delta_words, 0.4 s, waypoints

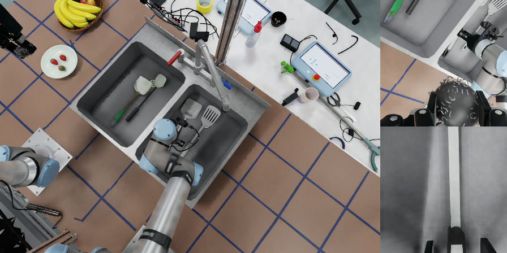R -94 950 103, 0 100 -1, 86 0 -50, 47. L -416 424 271, 42 85 -31, 90 -42 7, 40. Camera 976, -1 98 18, 100 1 0

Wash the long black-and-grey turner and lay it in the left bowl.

R down 5 tipaway 0 close 1 L right 0 tipaway 0 close 40
